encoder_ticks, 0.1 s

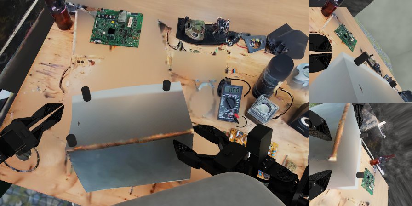R joints 8 -64 39 -129 -58 5 -8, 342 -71 234, 60 67 -44, 58 -74 -33, 65. L joints 16 38 -2 -90 1 -17 -29, 449 266 173, 72 -58 -38, -69 -58 -43, 0. Camera 147 9 975, 36 -1 -93, -3 -100 0
2141,1324,2494,579,1383,2103,1952,65,2230,2483,2031,1020,2058,1860,1712,0

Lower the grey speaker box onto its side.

2141,1326,2495,579,1383,2101,1956,62,2139,2464,1981,1119,1987,1801,1738,0
